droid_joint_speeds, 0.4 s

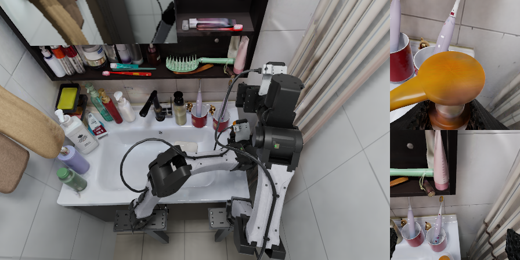R joints -10 64 108 -65 -4 -2, 265 -222 483, 93 -8 -37, -9 -100 0, 94. L joints -70 118 91 -25 -64 -57, 311 -208 179, 94 6 -35, 10 -99 12, 30. Camera -160 -32 946, 53 -1 -85, -2 -100 -1

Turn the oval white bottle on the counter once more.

[0.00, 0.00, 0.00, 0.00, 0.00, 0.00, 0.00, 0.00, -0.01, -0.02, 0.02, 0.00, 0.01, 0.79]
